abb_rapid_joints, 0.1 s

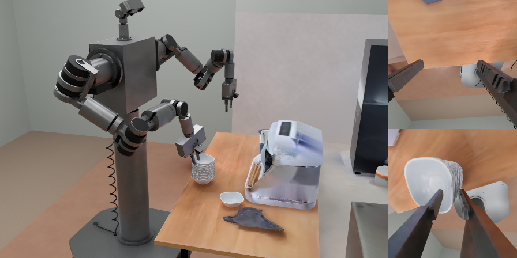R joints 147 -98 7 74 54 -71 -78, 358 -38 135, 9 33 -94, -36 -87 -35, 24. L joints -126 -59 131 -115 -51 116 -55, 380 436 250, 1 -1 -100, -1 -100 1, 78. Camera 937 -1682 922, -32 88 -34, 94 34 0
T_ROB_R: MoveAbsJ [147.5,-98.5,6.8,74.3,53.7,-71.3,-77.6], vmax, fine, tool0;
T_ROB_R: g_MoveTo 23.6;
T_ROB_L: MoveAbsJ [-126.0,-59.4,131.4,-115.4,-51.4,116.2,-55.0], vmax, fine, tool0;
T_ROB_L: g_MoveTo 77.7;

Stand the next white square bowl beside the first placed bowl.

T_ROB_R: MoveAbsJ [147.2,-98.8,6.5,73.5,53.5,-70.6,-77.9], vmax, fine, tool0;
T_ROB_R: g_MoveTo 18.2;
